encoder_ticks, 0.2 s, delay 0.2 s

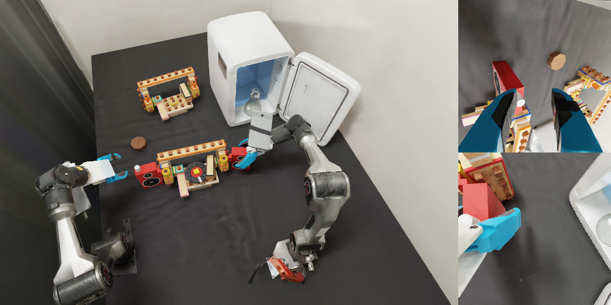R joints -15 97 -69 44 62 41, 354 -121 81, 17 59 -79, 98 -21 5, 84. L joints 97 52 -52 -20 67 52, 261 311 190, 55 -10 -83, 79 38 48, 45. Camera -191 -45 1030, 51 -3 -86, -3 -100 1
1877,3150,1259,2547,2753,2512,84,3156,2642,1454,1826,2813,2638,45

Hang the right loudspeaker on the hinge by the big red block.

1883,3020,1249,2494,2800,2682,85,3156,2642,1454,1826,2813,2638,46
